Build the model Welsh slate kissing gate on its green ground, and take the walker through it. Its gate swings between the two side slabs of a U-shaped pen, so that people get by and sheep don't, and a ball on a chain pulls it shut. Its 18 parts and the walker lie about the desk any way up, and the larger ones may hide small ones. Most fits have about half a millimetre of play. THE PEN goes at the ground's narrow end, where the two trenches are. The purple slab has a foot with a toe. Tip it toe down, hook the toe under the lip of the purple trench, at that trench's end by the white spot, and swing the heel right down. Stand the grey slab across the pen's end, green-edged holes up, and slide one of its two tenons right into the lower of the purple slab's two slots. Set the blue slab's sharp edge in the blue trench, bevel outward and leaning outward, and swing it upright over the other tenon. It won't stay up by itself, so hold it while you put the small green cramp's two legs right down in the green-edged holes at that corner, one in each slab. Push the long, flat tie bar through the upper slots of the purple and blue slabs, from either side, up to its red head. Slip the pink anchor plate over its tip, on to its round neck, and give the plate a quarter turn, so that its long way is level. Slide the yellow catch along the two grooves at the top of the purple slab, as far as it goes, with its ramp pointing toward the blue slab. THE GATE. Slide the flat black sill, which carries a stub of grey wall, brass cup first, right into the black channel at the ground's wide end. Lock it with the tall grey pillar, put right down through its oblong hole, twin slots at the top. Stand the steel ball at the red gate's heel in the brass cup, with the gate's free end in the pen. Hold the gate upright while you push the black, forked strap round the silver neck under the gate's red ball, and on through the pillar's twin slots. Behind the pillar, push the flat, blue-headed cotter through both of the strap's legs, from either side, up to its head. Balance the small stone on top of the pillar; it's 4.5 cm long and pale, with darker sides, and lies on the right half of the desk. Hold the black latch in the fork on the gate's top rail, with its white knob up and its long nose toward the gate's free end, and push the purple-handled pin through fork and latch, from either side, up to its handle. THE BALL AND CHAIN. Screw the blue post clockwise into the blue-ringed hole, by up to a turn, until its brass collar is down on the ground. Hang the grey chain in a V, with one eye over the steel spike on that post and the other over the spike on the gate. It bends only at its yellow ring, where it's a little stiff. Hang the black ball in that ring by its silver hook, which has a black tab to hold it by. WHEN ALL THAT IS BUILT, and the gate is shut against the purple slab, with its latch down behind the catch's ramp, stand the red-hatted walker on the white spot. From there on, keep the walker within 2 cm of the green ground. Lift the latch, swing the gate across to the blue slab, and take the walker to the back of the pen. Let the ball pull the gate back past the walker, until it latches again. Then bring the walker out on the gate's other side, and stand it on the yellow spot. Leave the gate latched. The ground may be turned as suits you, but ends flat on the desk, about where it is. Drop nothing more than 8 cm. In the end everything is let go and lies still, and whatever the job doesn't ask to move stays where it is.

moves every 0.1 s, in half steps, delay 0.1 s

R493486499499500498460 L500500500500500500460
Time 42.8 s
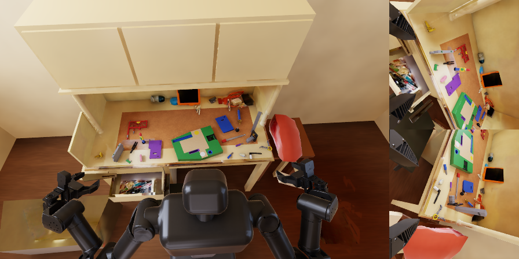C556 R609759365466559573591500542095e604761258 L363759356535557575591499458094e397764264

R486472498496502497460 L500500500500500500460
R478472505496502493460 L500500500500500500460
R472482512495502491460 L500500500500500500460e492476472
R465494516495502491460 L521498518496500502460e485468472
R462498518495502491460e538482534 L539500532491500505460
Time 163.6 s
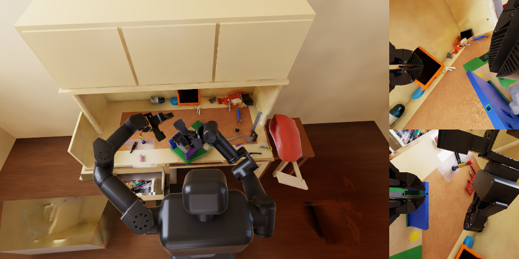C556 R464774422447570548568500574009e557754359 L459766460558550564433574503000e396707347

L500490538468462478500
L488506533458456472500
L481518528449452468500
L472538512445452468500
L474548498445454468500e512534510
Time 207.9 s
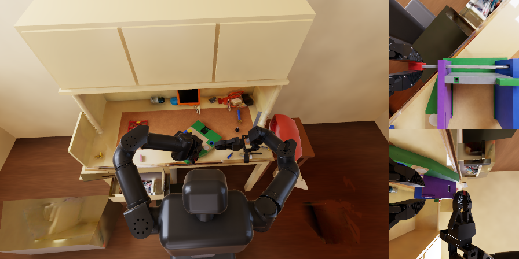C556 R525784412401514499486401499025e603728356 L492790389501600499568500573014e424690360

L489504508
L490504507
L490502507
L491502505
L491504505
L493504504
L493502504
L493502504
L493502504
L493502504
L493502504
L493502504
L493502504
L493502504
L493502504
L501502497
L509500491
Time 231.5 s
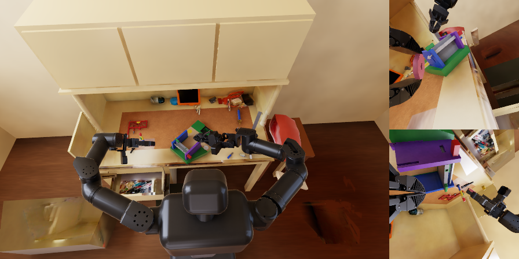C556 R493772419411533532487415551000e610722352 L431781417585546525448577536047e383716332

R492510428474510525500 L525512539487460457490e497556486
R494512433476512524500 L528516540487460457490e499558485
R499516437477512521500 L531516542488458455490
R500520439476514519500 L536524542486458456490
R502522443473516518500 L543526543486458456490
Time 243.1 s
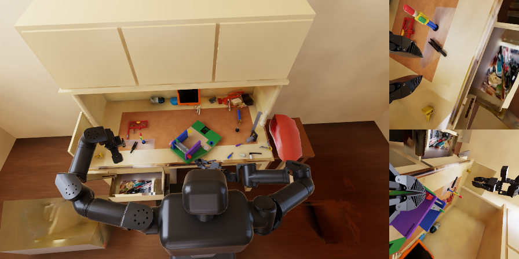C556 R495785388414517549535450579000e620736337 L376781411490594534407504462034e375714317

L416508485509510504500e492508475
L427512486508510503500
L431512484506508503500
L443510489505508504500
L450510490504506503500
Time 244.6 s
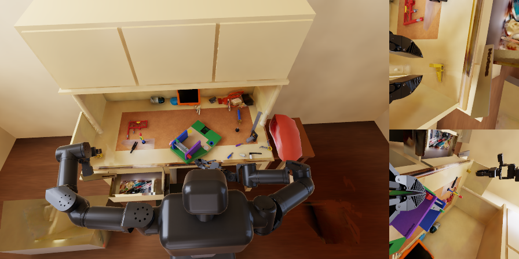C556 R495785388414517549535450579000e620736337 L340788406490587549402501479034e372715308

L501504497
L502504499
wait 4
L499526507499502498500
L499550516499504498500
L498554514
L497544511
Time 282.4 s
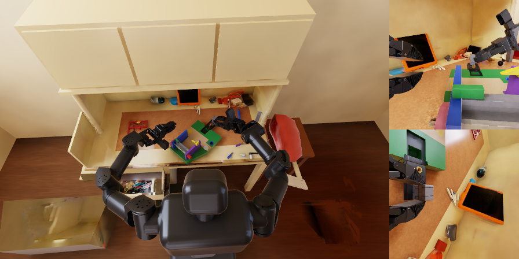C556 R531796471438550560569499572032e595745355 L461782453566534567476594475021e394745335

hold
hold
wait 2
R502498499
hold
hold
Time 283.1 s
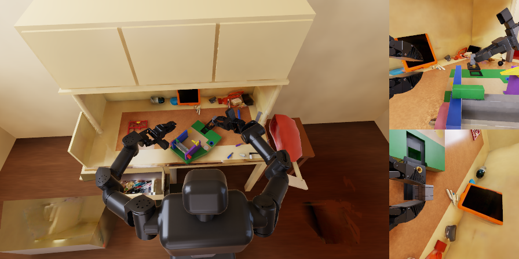C556 R531795470438550560569499572032e596745354 L461782453566534567476594475021e394745335

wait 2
R499502498
R496502497
R495502494
R495500494
R495500494
R495500494
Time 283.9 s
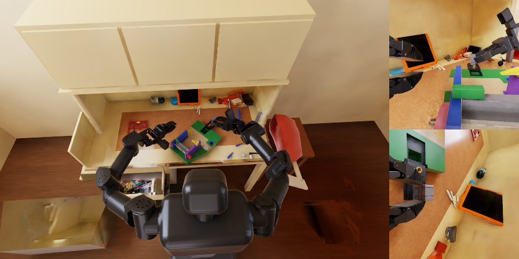C556 R530795469438550560569499572032e596746354 L461782453566534567476594475021e394745335

R495500496
R499500498
hold
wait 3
R491500491
R484502483
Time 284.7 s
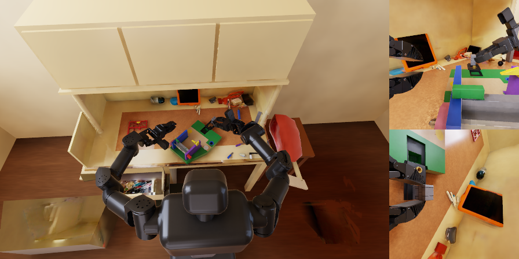C556 R530795469438550561569499572032e597746353 L461782453566534567476594475021e394745335

R477502478501498502490
R472504472
R475502474
R479502477
R477502478498498501490
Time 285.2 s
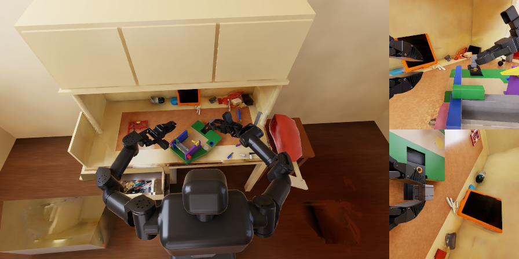C556 R525795464437549561569499572032e599747351 L461782453566534567476594475021e394745335

R479502477
R480502479
R480500479
R485500485
R495502494
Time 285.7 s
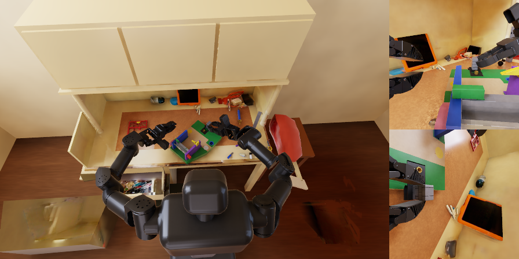C556 R520796459437549560569499573032e600748350 L461782453566534567476594475021e394745335

R496502497
R496502497
R498502496
hold
R496502497
hold
R499502498500500500514
R499500498500500500514
R499500498500500500513
R501500502500500500506
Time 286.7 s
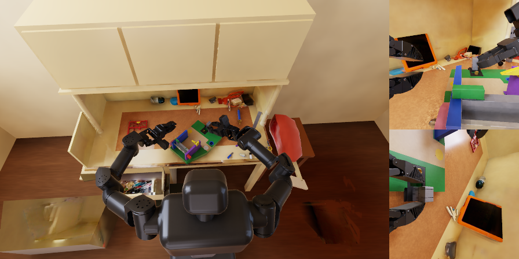C556 R520796458437549560569500573039e601748349 L461782453566534567476594475021e394745335

hold
R504500503
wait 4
R508486494
R517474484
R522464482
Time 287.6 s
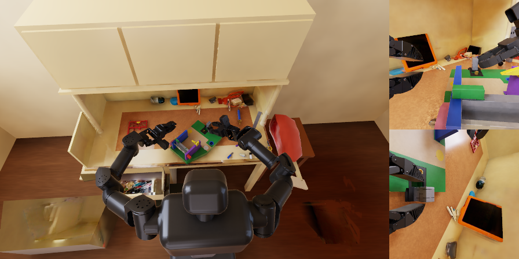C556 R521795457437549560569500573044e602748349 L461782453566534567476594475021e394745335

R521462480
R519466481
R518468484
R509482491
R503492496
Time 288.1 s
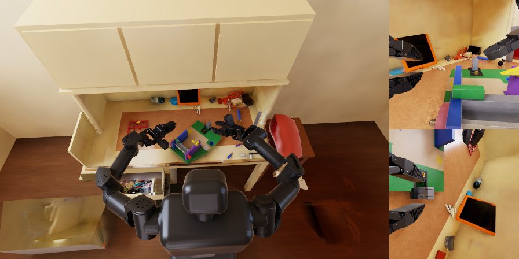C556 R526787453437549560569500573044e609744345 L461782453566534567476594475021e394745335

hold
hold
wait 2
R488474499504500503500
R474450498507502505500
R458432497511504508500
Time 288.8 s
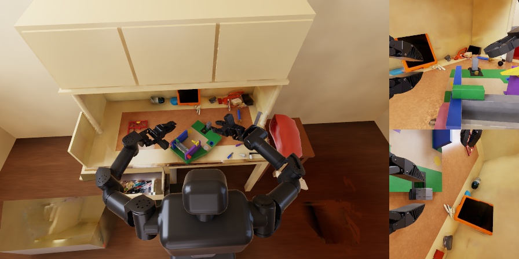C556 R525784453437548561569499572044e609744345 L461782453566534567476594475021e394745335

R450428499512506510500
R454426499510512511500
R464428501509520513500
R504444507504532512500
R537462510499542512500
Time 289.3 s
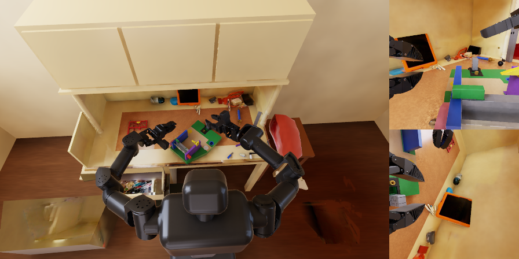C556 R517766454443537573579500561044e608744345 L461782453566534567476594475021e394745335

R565480511497544506500
R573496509496540505500
R591506509494540501500
R599510507492542502500
R611512501491544500500
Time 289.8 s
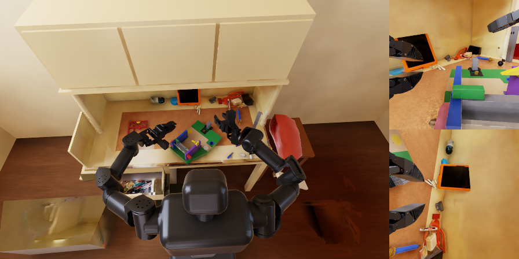C556 R536764457473538588596505527044e610747342 L461782453566534567476594475021e394745335

R617516495490544498500e524488481
R623516490492544497500e529486478
R626516486492544497500
R621520477492542497500
R619520474492542497500
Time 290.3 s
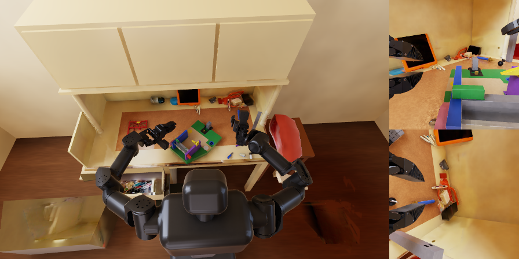C556 R567767455511545588599504486044e615745337 L461782453566534567476594475021e394745335

R604520470492536497500
R592518472494532497500
R572518478496526497500
R554522483496520500500
R529516491497510499500e507490496
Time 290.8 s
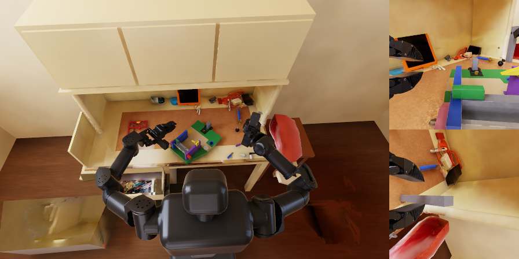C556 R590772448536549579591500458044e619745332 L461782453566534567476594475021e394745335

R511506499e506490499
hold
hold
hold
R507518514
R515538528
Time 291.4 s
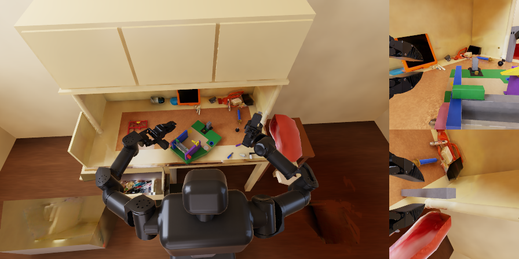C556 R593774448539550578590500456044e619744332 L461782453566534567476594475021e394745335

R517544527
R514536522499500503500
R511528521
R511526521
R504516512
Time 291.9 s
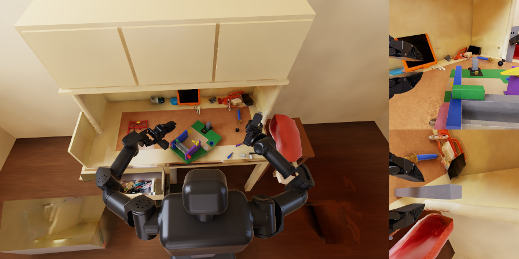C556 R597782454538550578590501456044e617746333 L461782453566534567476594475021e394745335

R502506504
hold
hold
R498500501500500500460
R498500501500500500460
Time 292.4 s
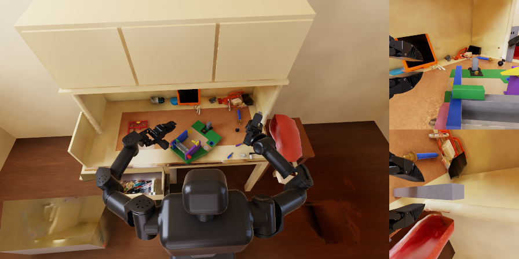C556 R597784455538550578590501456040e616747334 L461782453566534567476594475021e394745335

R500500500500500500465
R500500500500500500480
R500500500500500500479
R500500500500500500479
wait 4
R500482500
R500466500
R501450502
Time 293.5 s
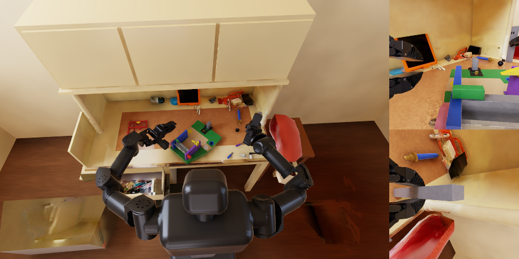C556 R597783455538551577590500456022e616747334 L461782453566534567476594475021e394745335

R504444503
R502448504
R502452504
R501470502
R503484501
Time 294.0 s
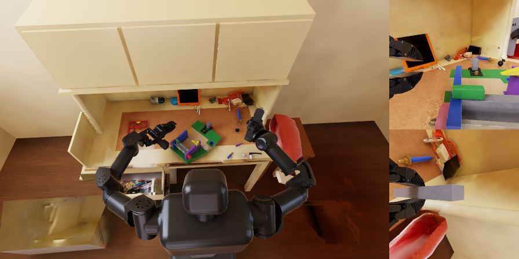C556 R597772455538551577590500456022e617743335 L461782453566534567476594475021e394745335

R503494501
R503496501
R503496501
R503494501
R503496501
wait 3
R497494499
R496490497
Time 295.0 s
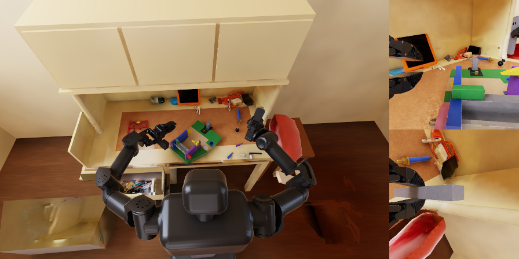C556 R597771455538550578590501456022e618743335 L461782453566534567476594475021e394745335

R490486498500496500490
R486486498
R482486500501496502490
R479486502501496502490
R477490503501494502490
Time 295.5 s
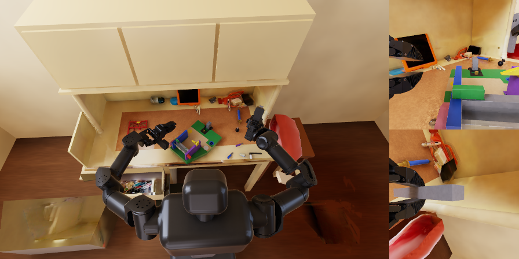C556 R595768455536550579591501458022e618742336 L461781453566534567476594475021e394745335

R475490504501494502490
R477492503501494502490
R475492504501494502490
R471494506501492502490
R467494506502492504490
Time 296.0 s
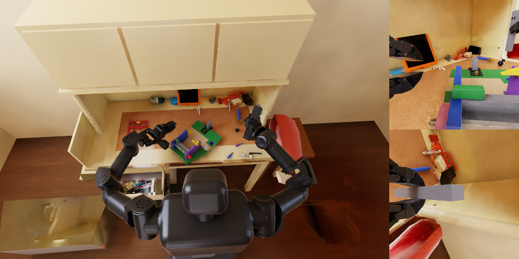C556 R590766456532550581593502462022e617742337 L461781453566534567476594475021e394745335

R459492508502490504490
R448490509502486504490
R422484514503478505490
R398482517504472507490
R373480517504466507490
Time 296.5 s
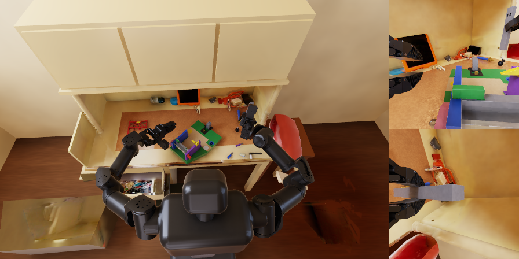C556 R576762459519549585597506475022e615742340 L461781453566534567476594475021e394745335

R363480515504464507490
R359480511505460506490e475488534
R363482506505458504490e476484533
R364486499504456503490
R360488492504454503490
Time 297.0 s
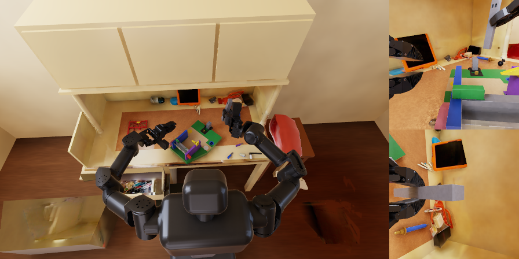C556 R542757461486545588599512510022e608740347 L461781453566534567476594475021e394745335

R364496481504448498490
R366502473503442494490
R402520468502438487490
R432534465500438482490
R491548482500456482490
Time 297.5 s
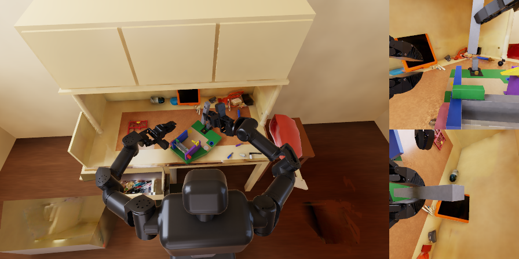C556 R510758455445545571581506559022e603737354 L461781453566534567476594475021e394745335

R521550496499472485490e515474499
R530556505497488490490e512490496
R518550509500494496490
R508546507
R507548505
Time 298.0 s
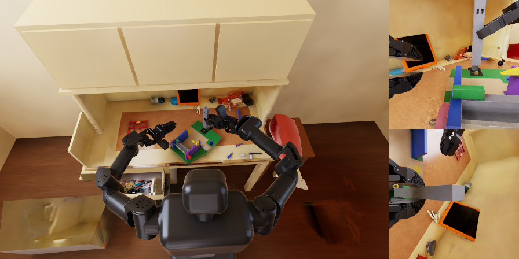C556 R513769454437550560568499573022e605733354 L461781453566534567476594475021e394745335

R503528501
R496512497
R496504497
R496504497
R496504497
R496502497
R497502499
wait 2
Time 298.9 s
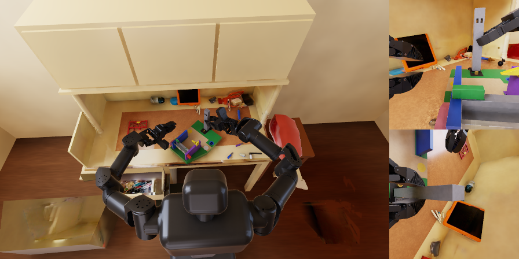C556 R514774455437551559568499573022e605735353 L461781453566534567476594475021e394745335

hold
hold
R500506500
R500510500
R500512500
R500510500
